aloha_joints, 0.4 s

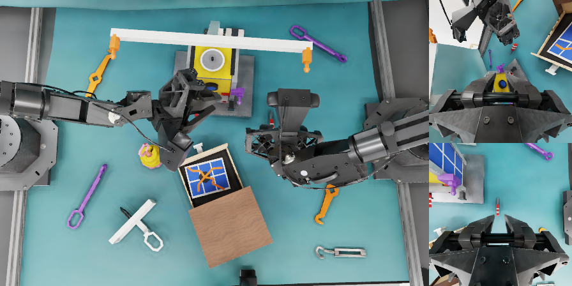R joints 14 10 30 -33 66 126, 18 -149 68, 53 -5 -85, -6 -100 2, 25. L joints 1 1 37 -68 -14 129, 56 -2 149, 24 -81 -53, -47 38 -80, 25. Camera -150 0 778, 20 -1 -98, -2 -100 0
[0.012, 0.014, 0.651, -1.188, -0.245, 2.246, 0.40, 0.251, 0.166, 0.520, -0.569, 1.159, 2.199, 0.40]

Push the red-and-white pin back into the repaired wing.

[0.114, -0.091, 0.757, -0.880, -0.042, 2.312, 0.42, 0.247, 0.162, 0.511, -0.572, 1.155, 2.199, 0.41]
